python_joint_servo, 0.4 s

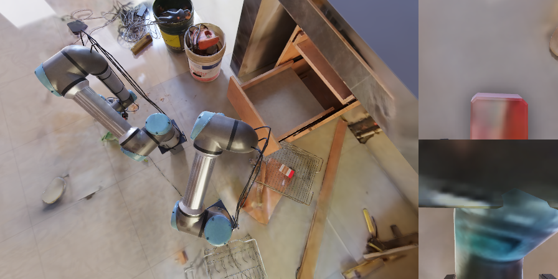R joints 132 -35 111 -166 -108 88, 370 119 70, 20 -24 -95, 73 68 -2, 69. L joints 196 -33 121 -179 -90 -139, -255 686 34, 1 0 -100, 91 -42 1, 80. Camera 44 -105 1309, 15 22 -96, 85 -52 1
right.servo_j([2.297, -0.607, 1.940, -2.898, -1.886, 1.540])
right.gripper.move(0.069)
left.servo_j([3.427, -0.569, 2.120, -3.120, -1.571, -2.424])
left.gripper.move(0.080)

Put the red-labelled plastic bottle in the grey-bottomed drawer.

right.servo_j([2.415, -0.839, 2.193, -2.936, -1.886, 1.516])
right.gripper.move(0.028)
left.servo_j([3.424, -0.516, 2.093, -3.146, -1.571, -2.418])
left.gripper.move(0.040)
